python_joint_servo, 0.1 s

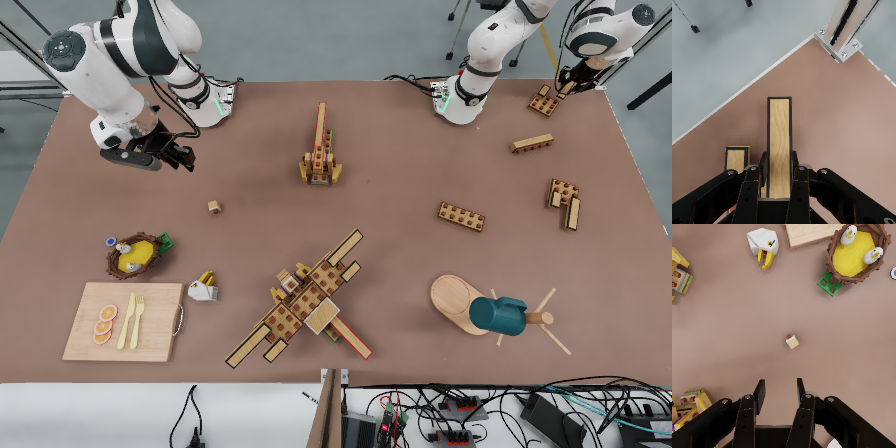R joints 0 -21 15 -141 7 120 22, 412 -414 280, 0 0 -100, -21 -98 0, 43. L joints 36 10 59 -158 20 175 -66, -71 955 59, -21 16 -96, 63 78 0, 31. Camera 827 28 939, -34 -2 -94, 0 100 -2
right.servo_j([-0.008, -0.369, 0.255, -2.460, 0.116, 2.099, 0.389])
right.gripper.move(0.043)
left.servo_j([0.631, 0.182, 1.036, -2.760, 0.348, 3.050, -1.160])
left.gripper.move(0.031)

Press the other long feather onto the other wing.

left.servo_j([0.712, 0.210, 0.940, -2.759, 0.297, 3.077, -1.127])
left.gripper.move(0.000)
